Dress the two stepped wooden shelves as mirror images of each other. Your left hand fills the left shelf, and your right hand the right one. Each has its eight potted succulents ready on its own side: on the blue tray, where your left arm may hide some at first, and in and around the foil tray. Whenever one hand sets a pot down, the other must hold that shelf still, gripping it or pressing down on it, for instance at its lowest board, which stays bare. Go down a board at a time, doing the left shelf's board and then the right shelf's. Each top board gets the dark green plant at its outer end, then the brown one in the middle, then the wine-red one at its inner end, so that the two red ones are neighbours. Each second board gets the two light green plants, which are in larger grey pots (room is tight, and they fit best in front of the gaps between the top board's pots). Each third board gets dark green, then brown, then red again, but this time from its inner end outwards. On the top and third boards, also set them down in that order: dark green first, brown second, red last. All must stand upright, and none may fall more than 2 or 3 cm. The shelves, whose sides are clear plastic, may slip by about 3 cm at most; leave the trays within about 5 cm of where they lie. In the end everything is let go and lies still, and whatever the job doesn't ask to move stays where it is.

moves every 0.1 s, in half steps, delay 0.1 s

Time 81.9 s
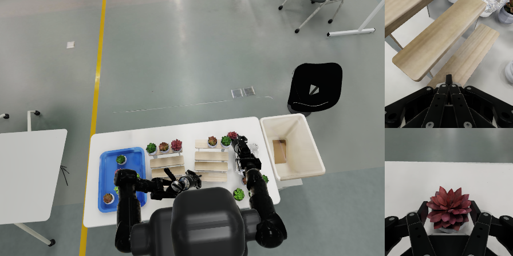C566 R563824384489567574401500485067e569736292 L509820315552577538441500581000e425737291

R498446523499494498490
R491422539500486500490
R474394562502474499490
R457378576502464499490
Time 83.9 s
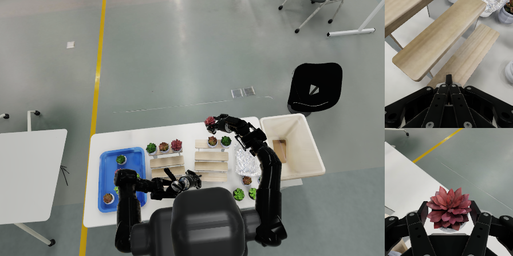C566 R519777385443568546437499423067e575701306 L509820315552577538441500581000e425737291

R432448427504464499490
R430448415504462499490
R444456429504468499490
R452460420503468500490
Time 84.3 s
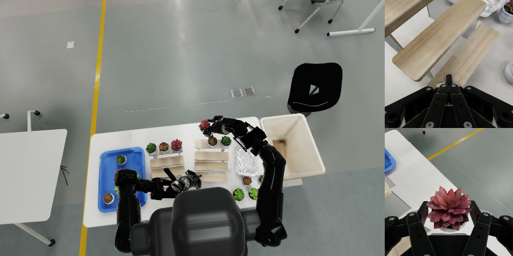C566 R513773378438568539446499416067e576697306 L509820315552577538441500581000e425737291

R462466416503468500490
R468470414503470500490
R475474421503472500490
R481482429503476500490
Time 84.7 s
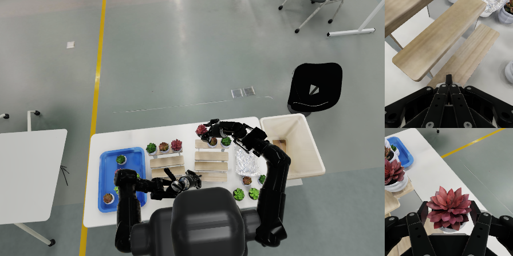C566 R508770367433568530458499409067e579692305 L509820315552577538441500581000e425737291

R486490441503480500490
R490496448504482502490
R493498458504486502490
R495498467504488502490
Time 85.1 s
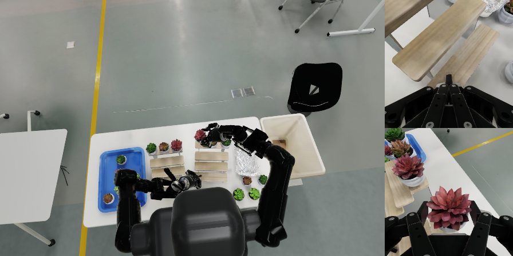C566 R506770361431568526464499407067e581690304 L509820315552577538441500581000e425737291

R497500479503492500490
R497502487503494500490
R498506491
R499508496
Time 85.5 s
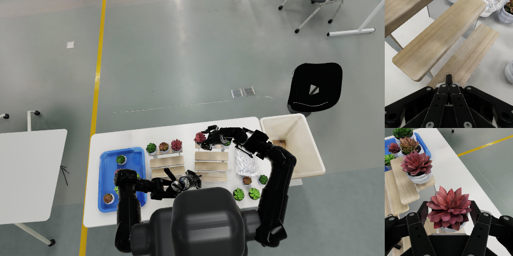C566 R506770358430568523467499405067e582690304 L509820315552577538441500581000e425737291

R499512496
R499512496
R499508498
R498504501
